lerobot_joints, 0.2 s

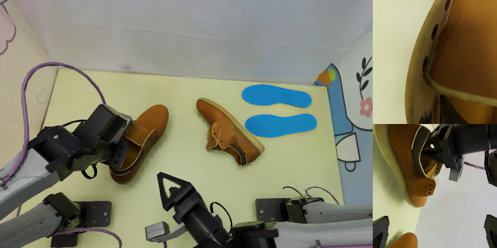R joints 101 74 39 -1 54 -57, 71 32 206, 70 62 -35, 29 20 94, 90. L joints -39 67 43 -54 -3 -18, 174 183 107, 20 -8 -98, -35 -94 1, 6. Camera 55 -4 728, 29 -1 -96, -1 -100 1
{"right_j1.pos": 101.1, "right_j2.pos": 74.3, "right_j3.pos": 39.0, "right_j4.pos": -1.3, "right_j5.pos": 53.9, "right_j6.pos": -56.8, "right_grip.pos": 100, "left_j1.pos": -38.8, "left_j2.pos": 67.3, "left_j3.pos": 42.9, "left_j4.pos": -53.9, "left_j5.pos": -3.4, "left_j6.pos": -18.3, "left_grip.pos": 7}

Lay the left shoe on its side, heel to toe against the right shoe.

{"right_j1.pos": 101.1, "right_j2.pos": 74.3, "right_j3.pos": 39.0, "right_j4.pos": -1.3, "right_j5.pos": 53.9, "right_j6.pos": -56.8, "right_grip.pos": 100, "left_j1.pos": -36.9, "left_j2.pos": 73.7, "left_j3.pos": 55.3, "left_j4.pos": -61.9, "left_j5.pos": 11.1, "left_j6.pos": -2.9, "left_grip.pos": 0}
